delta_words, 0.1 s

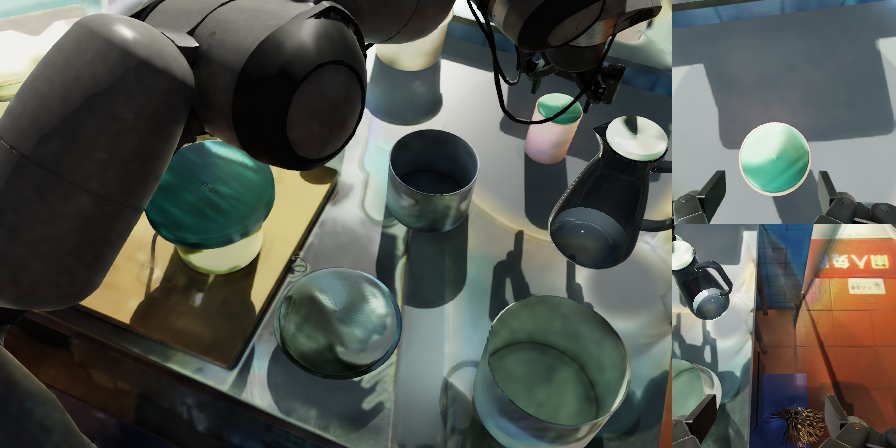R 477 436 230, 20 89 41, 91 -1 -42, 89. L 346 681 754, 17 96 24, 84 -2 -54, 78. Camera 811, 1 80 60, 100 -1 0

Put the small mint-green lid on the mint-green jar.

L up 2 away 2 tipaway 1 tipleft 1 close 1
